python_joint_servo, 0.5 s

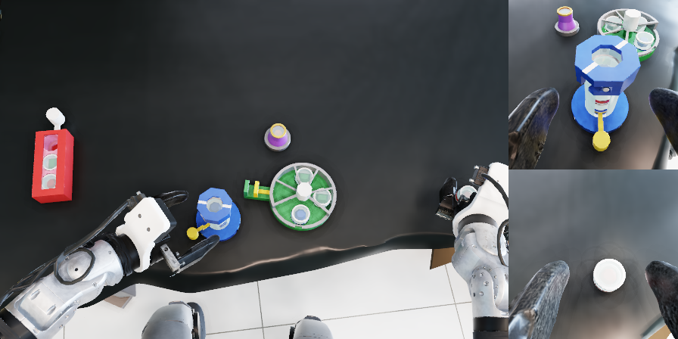R joints -11 -44 2 7 56 37 -24, 334 -317 48, 72 -26 -64, -34 -94 0, 54. L joints 3 53 -28 -18 -34 10 -15, 246 91 78, 59 -67 -46, -75 -66 1, 65. Camera 91 -8 723, 35 3 -94, 9 -100 0
right.servo_j([-0.195, -0.768, 0.033, 0.126, 0.978, 0.639, -0.420])
right.gripper.move(0.054)
left.servo_j([0.046, 0.918, -0.490, -0.318, -0.601, 0.166, -0.270])
left.gripper.move(0.065)

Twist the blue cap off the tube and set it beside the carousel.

right.servo_j([-0.192, -0.716, 0.168, -0.365, 1.059, 0.805, -0.562])
right.gripper.move(0.066)
left.servo_j([0.190, 0.866, -0.480, -0.035, -0.503, -0.211, -0.413])
left.gripper.move(0.032)
